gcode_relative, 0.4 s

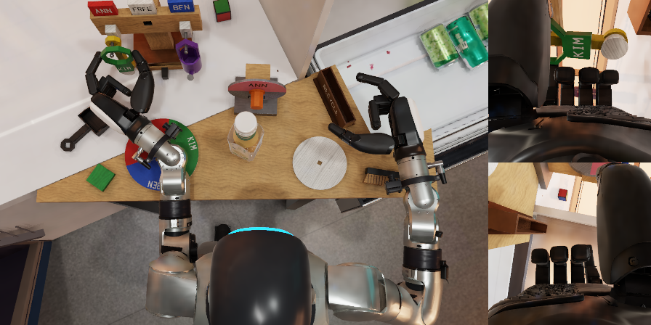R 331 -182 144, 47 83 31, 86 -50 5, 99, tips -67 41 191, -70 157 197, -56 85 122, -74 95 116, -93 101 109. L 422 274 144, 90 3 44, 4 -100 0, 55, tips -25 -57 199, -26 -133 205, -29 -83 134, -49 -87 131, -70 -93 128. Camera 81 27 878, 18 0 -98, -1 -100 0

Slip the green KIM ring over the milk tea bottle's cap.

T2 G91 G1 X-19.0 Y-0.2 Z10.7 A0.0 B0.0 C0.0 S40.6
